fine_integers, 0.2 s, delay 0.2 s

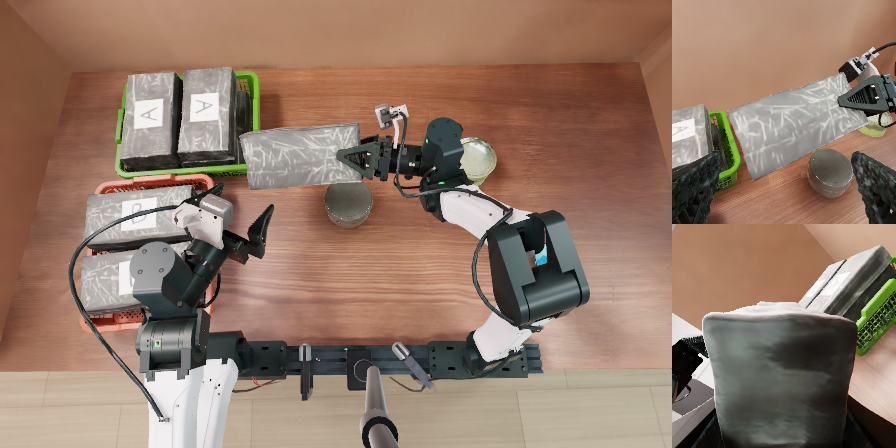R 375 24 239, 16 99 -4, 65 -13 -75, 49. L 251 191 311, 89 -42 -18, -42 -91 1, 88. Camera 15 26 913, 31 2 -95, 0 -100 -2
37468,2375,23868,-15835,-4632,-6785,4850,25054,19062,31093,21675,-4732,18044,8820

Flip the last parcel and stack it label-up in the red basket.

37472,4229,25523,-14239,-8199,-9245,566,25061,19076,31098,21674,-4732,18046,8816
